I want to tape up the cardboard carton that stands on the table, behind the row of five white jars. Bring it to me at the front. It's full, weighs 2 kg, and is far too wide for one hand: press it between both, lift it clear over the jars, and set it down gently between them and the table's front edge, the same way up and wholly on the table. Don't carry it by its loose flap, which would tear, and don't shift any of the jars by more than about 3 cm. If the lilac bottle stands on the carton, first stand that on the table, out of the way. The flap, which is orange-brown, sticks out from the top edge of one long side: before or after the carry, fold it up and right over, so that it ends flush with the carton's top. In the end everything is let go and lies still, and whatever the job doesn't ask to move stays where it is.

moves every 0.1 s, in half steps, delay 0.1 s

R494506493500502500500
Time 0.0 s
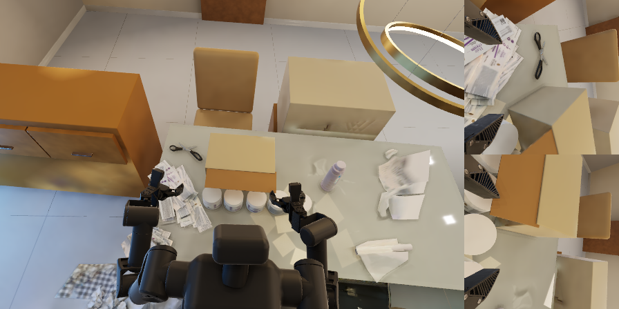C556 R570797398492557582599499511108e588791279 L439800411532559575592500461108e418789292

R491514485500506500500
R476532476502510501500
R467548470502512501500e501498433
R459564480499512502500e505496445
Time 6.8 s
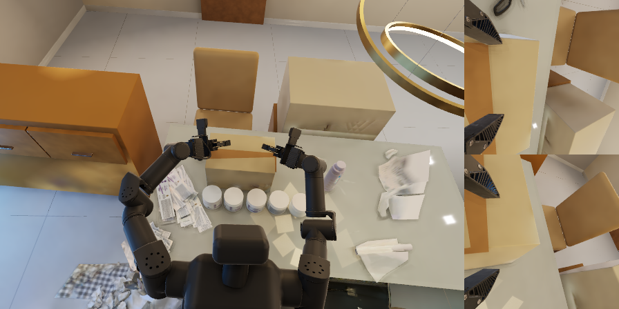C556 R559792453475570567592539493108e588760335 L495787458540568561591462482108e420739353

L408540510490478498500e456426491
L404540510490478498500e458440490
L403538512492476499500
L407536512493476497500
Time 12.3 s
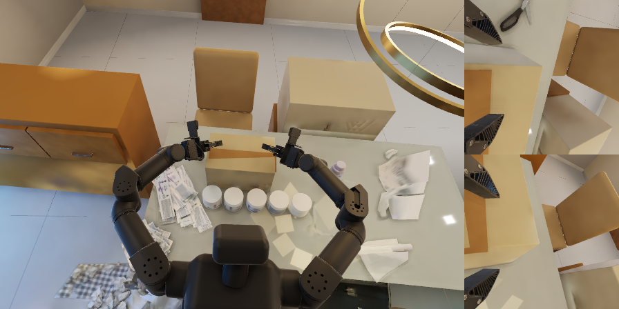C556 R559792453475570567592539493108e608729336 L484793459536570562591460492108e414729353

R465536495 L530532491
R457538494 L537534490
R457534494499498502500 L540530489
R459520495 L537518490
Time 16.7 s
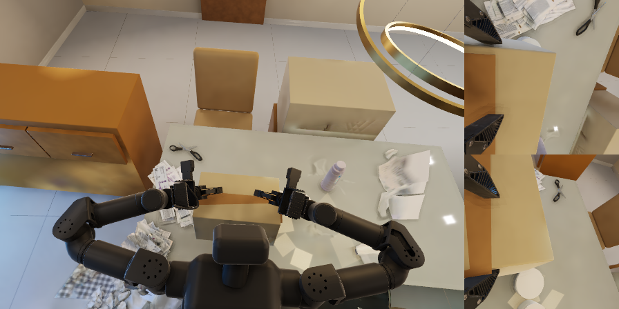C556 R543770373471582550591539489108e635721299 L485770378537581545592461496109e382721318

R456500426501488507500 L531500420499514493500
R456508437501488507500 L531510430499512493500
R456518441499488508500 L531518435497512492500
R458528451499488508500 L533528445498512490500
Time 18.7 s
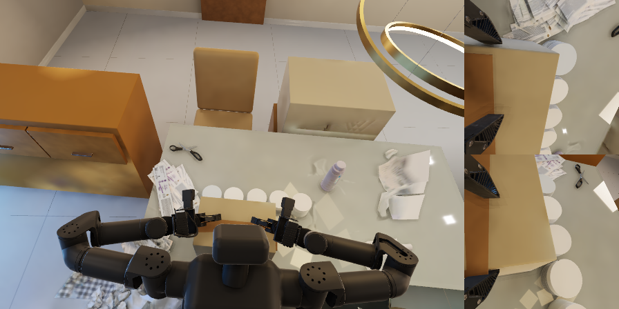C556 R542800357470583547591539489108e636728290 L484800362538583541592461495109e379729310

R548474495 L450474509501498503500
R572454501 L432456516
R581442499 L424442514
R583440504503504497500 L421438520
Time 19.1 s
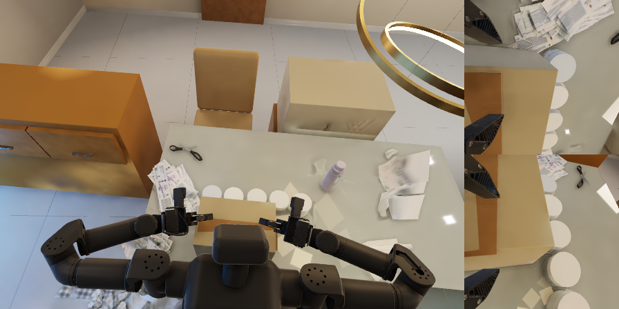C556 R551795354468584544591540490108e638722277 L474795361538584538592461495109e376724298

R578442506503504497500 L426442520
R557456505 L445458515
R542470508 L464470512
R519486502 L484484506
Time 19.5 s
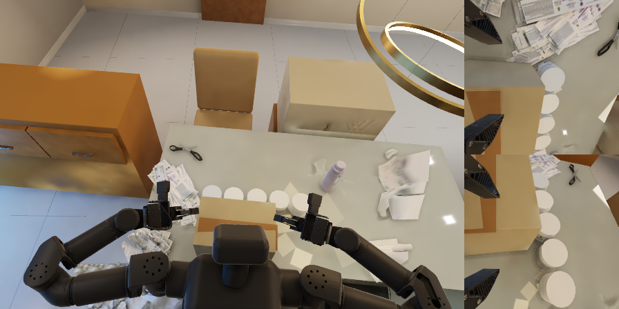C556 R564785354469584545591540489108e637716263 L461786363538584540592461495109e375719284

R509494504 L495492507
L499496502
hold
hold
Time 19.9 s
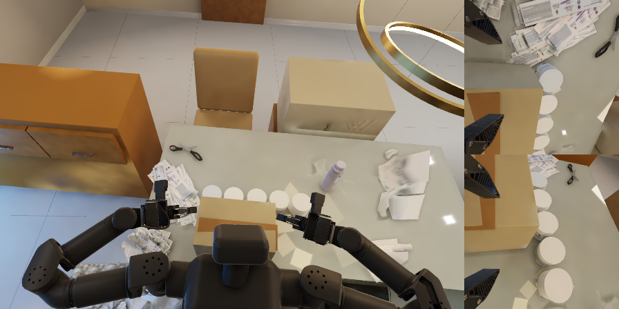C556 R566784354470584546591539488108e636715261 L459784364537584540592461495109e375719282

hold
hold
hold
hold
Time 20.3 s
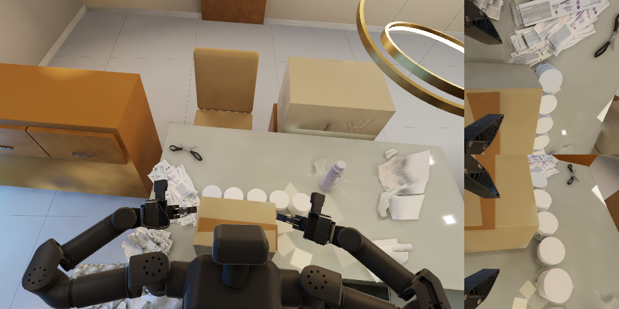C556 R566784354470583546591539489108e636715261 L459784364537584540592461495109e375719282

hold
hold
hold
hold
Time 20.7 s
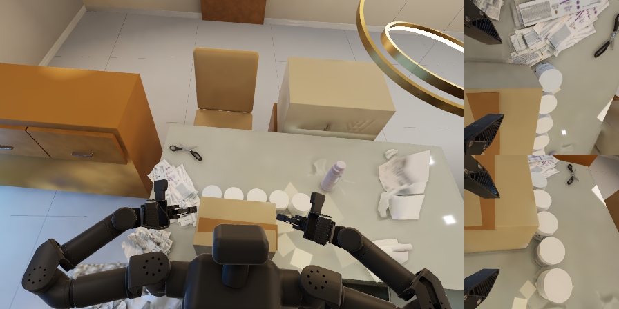C556 R566784354470583546591539489108e636715261 L459784364537583541592461495109e375719282

hold
hold
hold
hold
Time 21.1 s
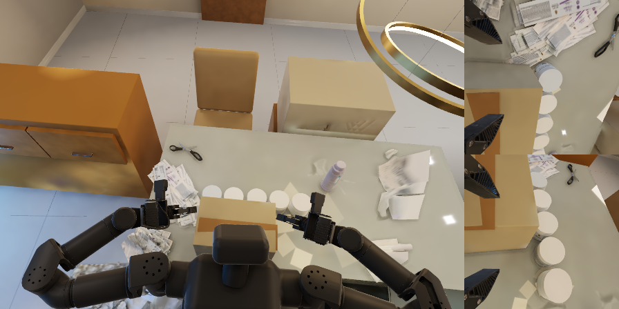C556 R566784354470583546591539489108e636715261 L459784364537583541592461495109e375719282

done
